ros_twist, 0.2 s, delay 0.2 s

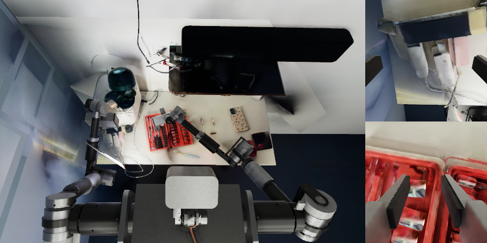R 596 127 45, 53 21 -83, 36 -93 0, 28. L 473 425 117, 2 1 -100, -1 -100 -1, 82. Camera -21 26 1234, 44 -2 -90, -1 -100 2

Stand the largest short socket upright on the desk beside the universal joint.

right_twist: {linear: {x: -0.010, y: 0.030, z: -0.002}, angular: {x: 0.00, y: 0.00, z: 0.00}}
right_gripper: {position: 0.029}
left_twist: {linear: {x: 0.000, y: 0.000, z: 0.000}, angular: {x: 0.00, y: 0.00, z: 0.00}}
left_gripper: {position: 0.082}
